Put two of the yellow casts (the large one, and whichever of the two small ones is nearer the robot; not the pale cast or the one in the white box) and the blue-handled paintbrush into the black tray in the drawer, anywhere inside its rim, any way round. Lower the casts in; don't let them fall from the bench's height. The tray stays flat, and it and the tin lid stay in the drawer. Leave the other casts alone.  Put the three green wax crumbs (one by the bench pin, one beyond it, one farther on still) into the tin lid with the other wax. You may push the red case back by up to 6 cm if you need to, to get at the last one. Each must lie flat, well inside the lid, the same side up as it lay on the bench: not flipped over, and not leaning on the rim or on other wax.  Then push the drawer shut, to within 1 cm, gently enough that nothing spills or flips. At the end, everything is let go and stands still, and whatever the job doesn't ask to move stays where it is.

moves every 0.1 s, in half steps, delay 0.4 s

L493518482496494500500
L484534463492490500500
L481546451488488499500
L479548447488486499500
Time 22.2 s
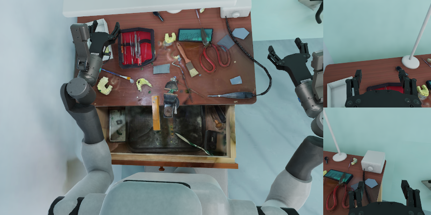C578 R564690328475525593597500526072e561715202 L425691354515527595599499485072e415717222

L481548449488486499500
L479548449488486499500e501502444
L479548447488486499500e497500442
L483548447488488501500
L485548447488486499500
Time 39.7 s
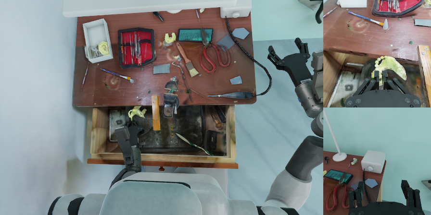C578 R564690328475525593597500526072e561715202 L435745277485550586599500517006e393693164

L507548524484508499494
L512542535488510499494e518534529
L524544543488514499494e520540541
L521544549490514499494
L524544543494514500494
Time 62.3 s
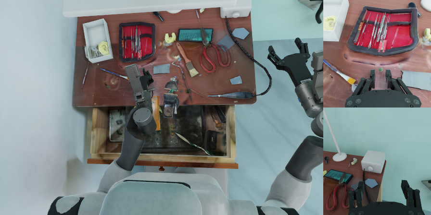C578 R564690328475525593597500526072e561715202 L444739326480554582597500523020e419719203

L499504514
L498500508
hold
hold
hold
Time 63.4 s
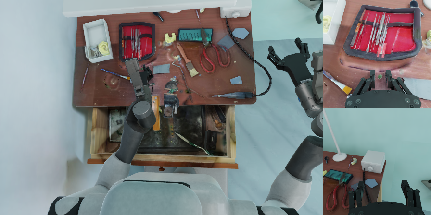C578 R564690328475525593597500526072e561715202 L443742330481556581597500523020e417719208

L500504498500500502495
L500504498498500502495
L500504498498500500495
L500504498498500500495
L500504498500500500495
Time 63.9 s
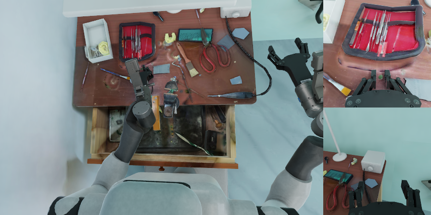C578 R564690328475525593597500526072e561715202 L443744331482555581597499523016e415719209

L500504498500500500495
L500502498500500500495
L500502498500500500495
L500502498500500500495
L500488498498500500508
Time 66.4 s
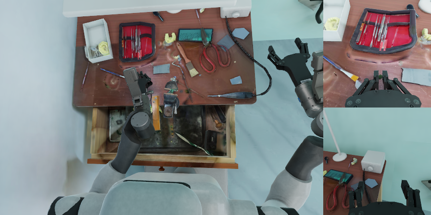C578 R564690328475525593597500526072e561715202 L443736319482551584598500521008e410717198

L465506434504492502500
L463508434504492502500e480462433
L463508434504492502500e482458433
L476510457
L474510461500494502500
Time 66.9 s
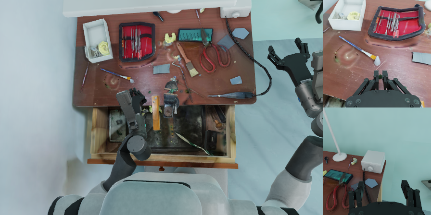C578 R564690328475525593597500526072e561715202 L436735304477546586596499527008e403711184

L463508450504490502500
L459514438502490502500
L462538454492490498500e502470458
L463558472484490495500e520488471
L465562482482488493500
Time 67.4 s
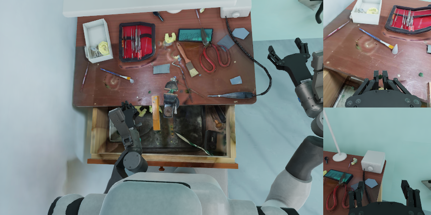C578 R564690328475525593597500526072e561715202 L428736292470542586594499534008e399704172

L468564490482490493500
L472566499480492493500
L472566504480492493500
L469564512484492493500
L467564514486492493500
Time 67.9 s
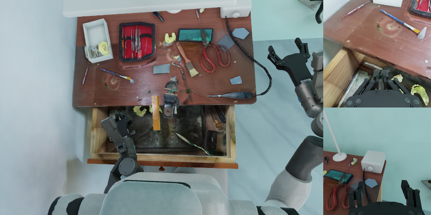C578 R564690328475525593597500526072e561715202 L419747283464551578590499543008e399699166

L465562516486494493500
L479536511492496498500
L477534513496496500500e513512513
L477546513494496496500
L473546513492496496500
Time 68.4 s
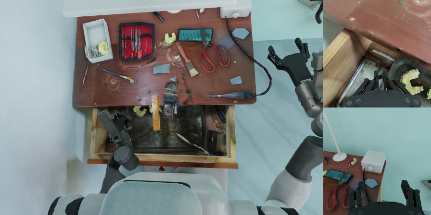C578 R564690328475525593597500526072e561715202 L411764284463566566587499549008e402703169

L477534513494498498500
L485524509
L492522506
L496522502498500500500
L496520502
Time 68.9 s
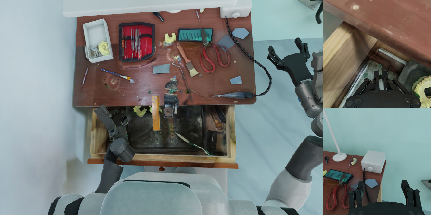C578 R564690328475525593597500526072e561715202 L406775287463570561585499552008e404707174

L498518502
L500518502
L500516500
L500516502498500498500
L500512502
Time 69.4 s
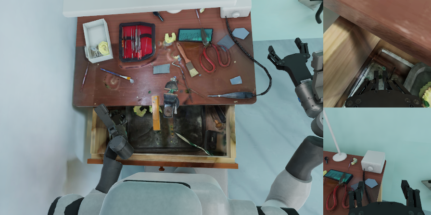C578 R564690328475525593597500526072e561715202 L404780288463571560585500553008e404708176

L500506502500500500514
L502504500500500500513
L502502500500500500509
hold
hold
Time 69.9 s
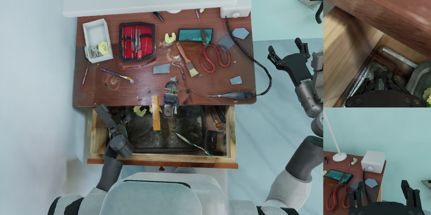C578 R564690328475525593597500526072e561715202 L403783289463572559585500553012e405709177

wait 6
L506474494
L511446491502502502500
L527422481508506504500
L544410472514508509500
L552406473518510509500
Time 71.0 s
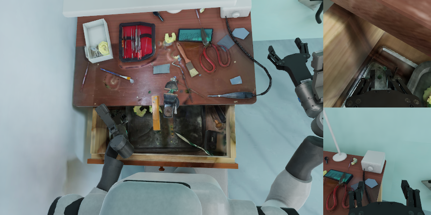C578 R564690328475525593597500526072e561715202 L404782289463572559585500553020e405708176

L551406477520512509500
L545404482522516509500
L545406488526520509500
L548412499523524511500e473468479
L556420507520526509500e479478489
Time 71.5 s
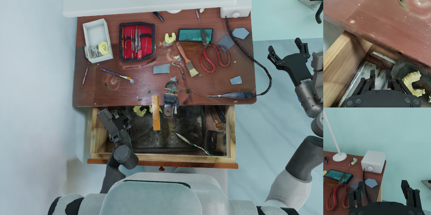C578 R564690328475525593597500526072e561715202 L412761285462561569588500548020e403703168

L555452523506520502500
L556484537494514498500
L558488547492512496500
L534490530496506498500
L534494530494508498500
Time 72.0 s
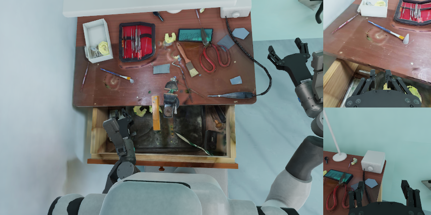C578 R564690328475525593597500526072e561715202 L425738285473543586595501530020e397696164

L548502539486514497500
L552498547488516495500
L528494530494508498500
L523502523492512500500
L529510522488518499500
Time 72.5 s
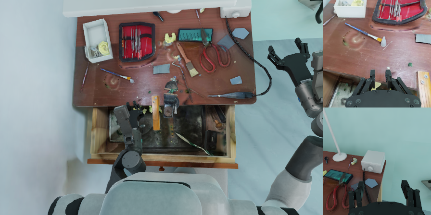C578 R564690328475525593597500526072e561715202 L437737294482551584598501520020e402704171

L525504525490516499500
L515502519492510500500
L513502517494508500500
L513504513494510500500
L511502511494510500500
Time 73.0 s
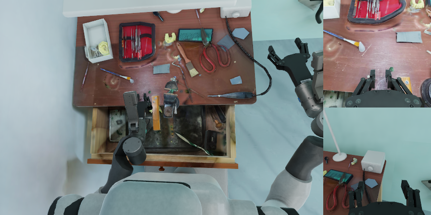C578 R564690328475525593597500526072e561715202 L446739301495559580600500506020e406711181

L507502510494508500500
L507504510494508500500
L507504510496508500500
L508504508496506500500
L504502504
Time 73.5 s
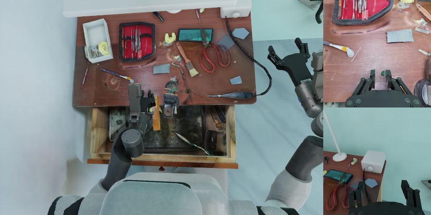C578 R564690328475525593597500526072e561715202 L450739304503564577600500497020e407714187

hold
hold
hold
hold
L498514500496500502500
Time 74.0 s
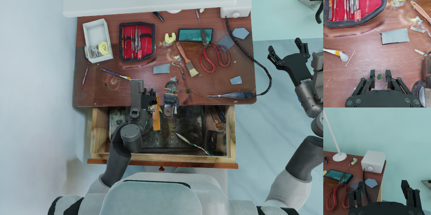C578 R564690328475525593597500526072e561715202 L452740306507567574600500492020e407715190

L498524500492500502500
L498518502
L496510502
L498510500
L498508500500500500495e484498507
L500506498500500500495e486498507
L500504498498502502495
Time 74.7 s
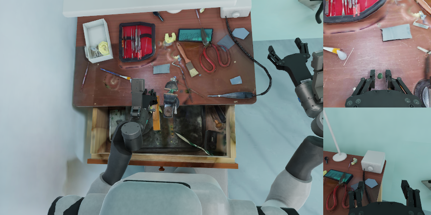C578 R564690328475525593597500526072e561715202 L452743306506569572600500491020e408715191

L500504498498502502495
L498504498500500502495
L498504498500500500495
L500504496498500500495
L500502498498500500495
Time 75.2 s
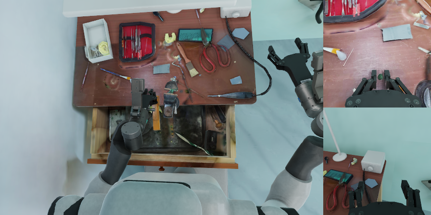C578 R564690328475525593597500526072e561715202 L452744306507569572600500491015e406715192

L500502498500500500495
L500502498500500500495
L500502498500500500495
L500486498500500500508
L500472498
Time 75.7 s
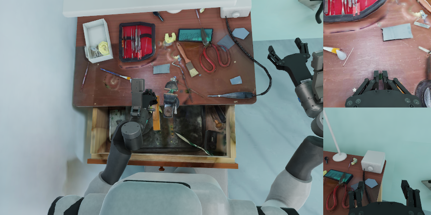C578 R564690328475525593597500526072e561715202 L452744306506569572600500491007e406715192

L502474504
L502484506
L500490506
L500492504
L500492504
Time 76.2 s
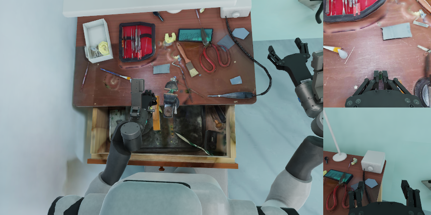C578 R564690328475525593597500526072e561715202 L452743305506570571600500491007e407715192

L500492504
L500494504
L500496504
hold
hold
hold
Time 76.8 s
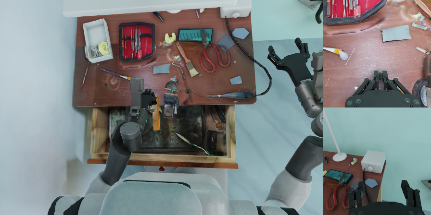C578 R564690328475525593597500526072e561715202 L452741306506570572600500491007e407715192

L490496493504492500500
L481492487510486501500
L475494475516480501500
L468494468518474503500
L462498458518474503500
L456496454520474501500
L451502447514480503500
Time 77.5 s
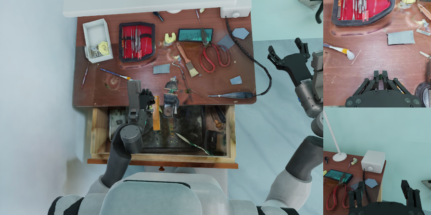C578 R564690328475525593597500526072e561715202 L447738305498562578600500502007e407713187

L451504445510486503500
L451502449512486505500
L449510451508486504500
L447518449504488502500
L444518453504488504500
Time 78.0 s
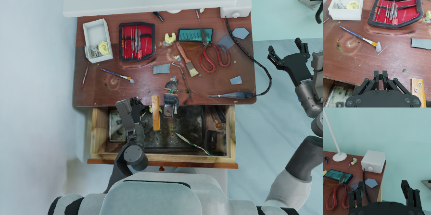C578 R564690328475525593597500526072e561715202 L436736296481549585597499523007e403706174

L456540468494488500500
L465562482484486495500
L468560492484486495500
L470562498482488493500
L470566500480490493500
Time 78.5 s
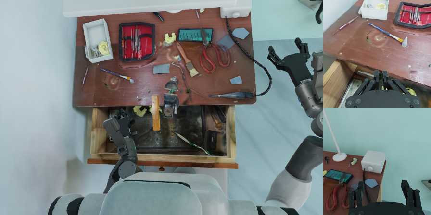C578 R564690328475525593597500526072e561715202 L423738285469543585594499535007e397697165

L472562502482490493500
L470562504484490493500
L468562506486492493500
L466562506488494495500
L466560506490494495500
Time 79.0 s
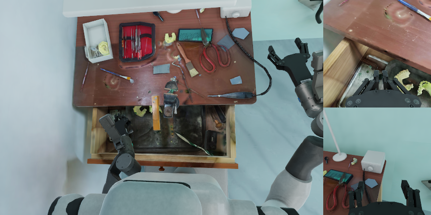C578 R564690328475525593597500526072e561715202 L415755283464558572589499545007e401700166

L470554504490496495500
L474544505492498498500
L478536503494498498500e510510509
L484526501e510506505
L492524500
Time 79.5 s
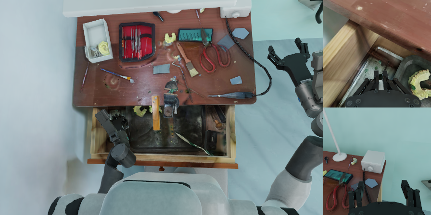C578 R564690328475525593597500526072e561715202 L407772284463569562586499552007e404704170

L498522500
L500520500
L500518500498500500500
L500516500
L500516502
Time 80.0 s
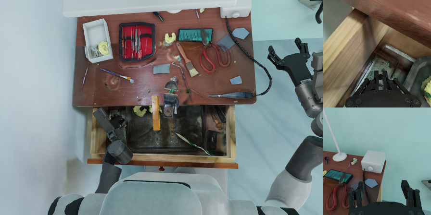C578 R564690328475525593597500526072e561715202 L403778284463571560585500553007e405706172

L500518500
L502512500
L504506498498500500514
L504502500498500500513
L502502500500502500509
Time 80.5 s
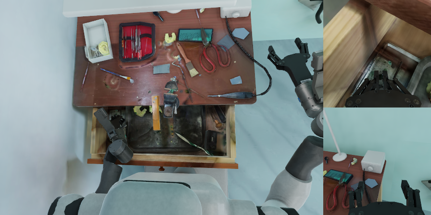C578 R564690328475525593597500526072e561715202 L403782284463571559585500553007e405707173

hold
hold
L502502496
hold
hold
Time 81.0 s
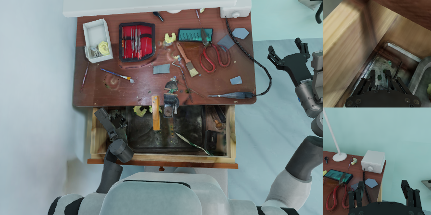C578 R564690328475525593597500526072e561715202 L403783285463572559585500553020e405707173

hold
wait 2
R478506501494494496460 L506474502
R456514500488488491460 L512448505
R440512501489482489460 L522434503506502502500
R438514501487482487476 L530434496510504505500
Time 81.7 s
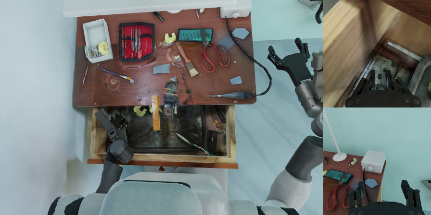C578 R564690328475525593597500526072e561715202 L403783284463572559585500553020e405707173

R438514501487482487488 L537438490510506505500
R460506500492488494500 L524464493506504502500
R462508500492488494500 L520462495508504502500
R450514499489486489500 L524444493512506507500
R440516501487482487500 L532434492514508507500
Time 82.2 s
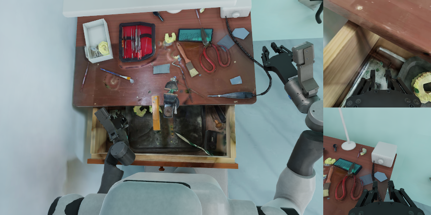C578 R553694328467538586593496537019e568712205 L408770284462568563586500551020e405704170

R462508502492488494500 L520462493508506502500
R464508502490490493500 L516462495510508505500
R450516499487486489500 L520442497518510507500e489476479
R440514501487482487500e533472548 L526436495518512507500e487474477
R440518501487482487500e531470554 L524438493518512507500
